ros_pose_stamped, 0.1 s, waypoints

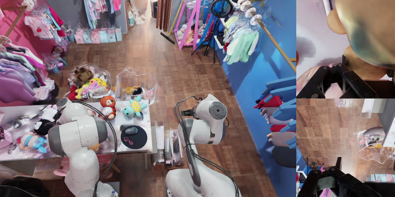R 345 -311 412, 48 0 -88, -1 100 0, 88. L 448 422 97, -1 -3 -100, -61 79 -2, 63. Camera -136 -31 1270, 57 -3 -82, -6 -100 0
right_pose: {position: {x: 0.3452, y: -0.3110, z: 0.4116}, orientation: {x: -0.005, y: 0.969, z: -0.001, w: 0.249}}
right_gripper: {position: 0.0876}
left_pose: {position: {x: 0.4480, y: 0.4221, z: 0.0973}, orientation: {x: 0.323, y: -0.946, z: 0.016, w: 0.008}}
left_gripper: {position: 0.0634}

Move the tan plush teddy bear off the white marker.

left_pose: {position: {x: 0.4659, y: 0.4990, z: 0.0809}, orientation: {x: 0.313, y: -0.949, z: -0.007, w: 0.038}}
left_gripper: {position: 0.0229}
